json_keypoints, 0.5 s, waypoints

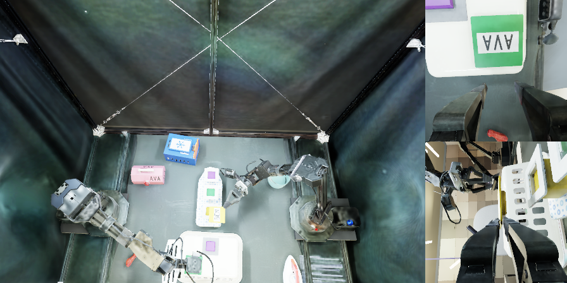R 18 -68 130, -70 72 0, -1 -2 -100, 2. L -205 110 152, -2 -24 -97, -100 3 1, 34. Camera -220 6 1255, 43 -1 -90, 2 -100 2
{"right": {"points": [101.7, -153.8, 130.6, 18.3, -67.3, 141.1, 18.0, -67.7, 119.0]}, "left": {"points": [-202.9, 138.9, 268.3, -232.1, 110.5, 152.3, -178.5, 108.8, 151.7]}}

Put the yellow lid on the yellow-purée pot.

{"right": {"points": [121.0, -145.1, 113.8, 38.0, -58.4, 123.5, 38.0, -58.5, 103.5]}, "left": {"points": [-203.0, 138.5, 266.6, -232.2, 110.5, 150.4, -177.8, 108.8, 149.9]}}
